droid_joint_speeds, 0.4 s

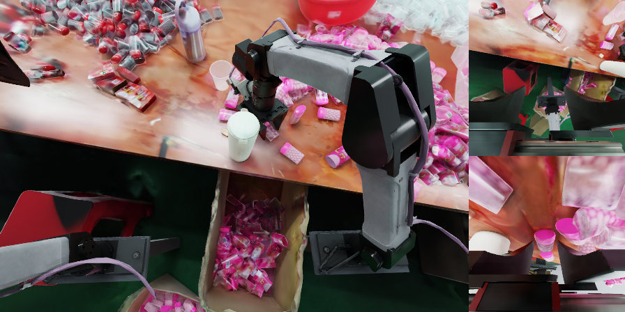R joints 32 133 106 -68 0 -5, 328 -116 15, -9 -6 -99, 61 -80 0, 53. L joints 10 85 110 -87 6 10, 276 356 310, 48 -2 -88, -3 -100 1, 87. Camera 52 1 558, 34 -2 -94, -3 -100 1

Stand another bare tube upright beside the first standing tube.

[0.00, 0.00, 0.00, 0.00, 0.00, 0.00, 0.69, 0.00, 0.00, 0.00, 0.00, 0.00, 0.00, 0.00]
